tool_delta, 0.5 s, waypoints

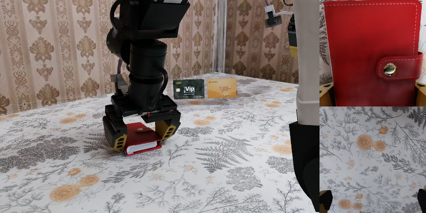R 369 66 727, -11 99 11, 46 -5 88, 94. L -38 213 463, -11 97 21, 89 0 46, 75. Camera 228, 0 30 95, 100 0 0

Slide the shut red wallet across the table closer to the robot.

R504495491505506499500 L499500500500500501498
